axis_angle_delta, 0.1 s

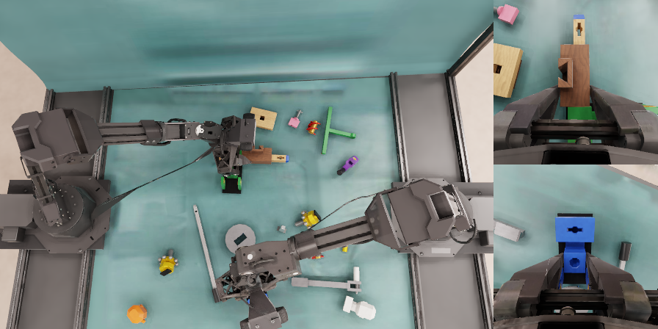R -180 -10 81, -24 -9 -97, -32 95 -1, 28. L 165 5 37, -3 -61 -79, -100 4 1, 38. Camera -159 -6 1039, 28 2 -96, 1 -100 -1

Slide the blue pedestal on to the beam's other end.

right gripper: 0.7
left position: -0.4 0.4 0.1; rotation: 0.58 0.36 -0.73 0.3; gripper: 1.6
